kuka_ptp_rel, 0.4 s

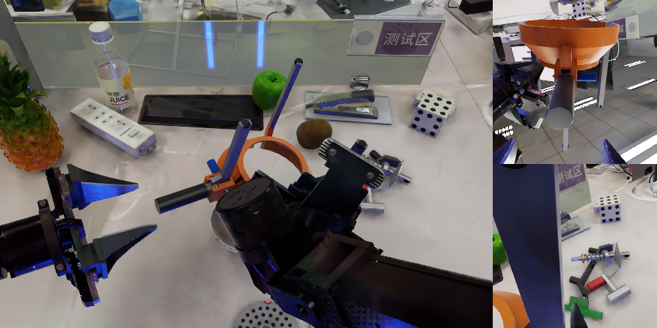R joints 42 101 62 -1 66 53, 406 -143 169, 84 -46 -28, -52 -82 -24, 14. L joints -10 84 37 35 51 -157, 350 100 196, 46 -88 -15, 88 43 19, 55. Camera 71 -26 604, 65 -1 -76, -1 -100 0

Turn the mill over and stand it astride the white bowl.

R: PTP_REL {A1 0.09, A2 0.17, A3 -0.08, A4 0.31, A5 0.13, A6 0.05}
R: GRIP(0.0)
L: PTP_REL {A1 -0.62, A2 0.71, A3 -0.17, A4 1.46, A5 -1.02, A6 -0.23}
L: GRIP(56.2)
